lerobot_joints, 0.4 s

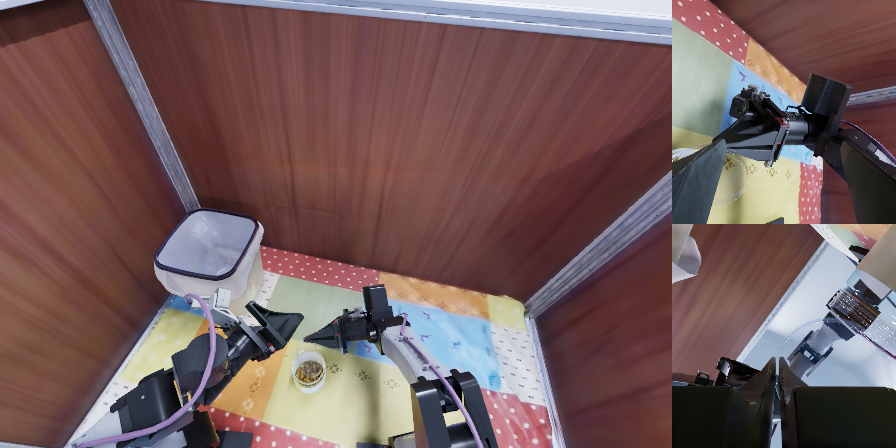R joints 15 86 42 -15 -66 85, 219 5 160, -4 94 -34, -77 -24 -59, 2. L joints -50 35 43 -24 -24 -65, 201 50 283, 88 -42 -24, -4 -56 83, 87. Camera -45 -56 871, 67 2 -74, 7 -100 3
{"right_j1.pos": 15.3, "right_j2.pos": 85.5, "right_j3.pos": 42.2, "right_j4.pos": -15.3, "right_j5.pos": -66.1, "right_j6.pos": 84.9, "right_grip.pos": 3, "left_j1.pos": -50.5, "left_j2.pos": 34.7, "left_j3.pos": 43.1, "left_j4.pos": -23.5, "left_j5.pos": -24.0, "left_j6.pos": -64.6, "left_grip.pos": 100}

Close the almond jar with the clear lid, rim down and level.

{"right_j1.pos": 15.3, "right_j2.pos": 84.8, "right_j3.pos": 41.9, "right_j4.pos": -15.0, "right_j5.pos": -65.9, "right_j6.pos": 85.2, "right_grip.pos": 0, "left_j1.pos": -50.5, "left_j2.pos": 34.7, "left_j3.pos": 43.1, "left_j4.pos": -23.5, "left_j5.pos": -24.0, "left_j6.pos": -64.6, "left_grip.pos": 100}
